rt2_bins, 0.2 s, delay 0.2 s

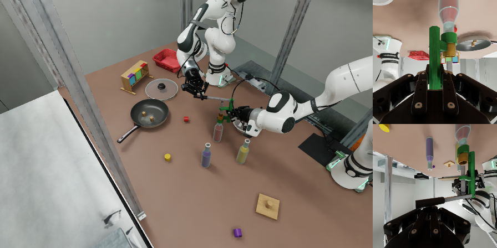R 467 -154 358, 34 93 -16, -94 35 0, 0. L 342 -62 255, -2 -87 -50, 100 -1 -2, 21. Camera 1019 443 1100, -39 -52 -76, -80 61 0

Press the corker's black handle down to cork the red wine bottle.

0 114 125 152 126 126 129 255 128 128 128 128 128 128 255
